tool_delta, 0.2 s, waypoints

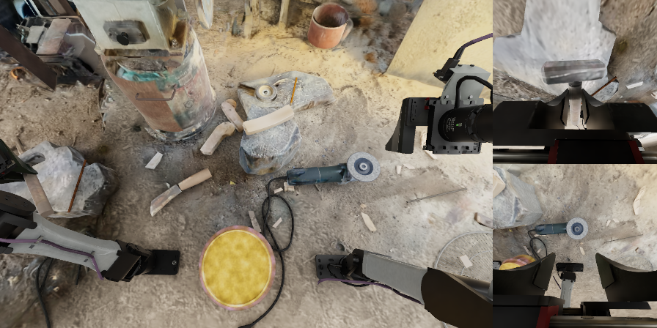R 353 410 197, 0 89 46, 100 1 -1, 87. L -650 576 187, -6 98 21, 78 -9 62, 26. Camera 704, -1 94 35, 100 1 0

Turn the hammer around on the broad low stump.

R500500500 L506524501490499544488
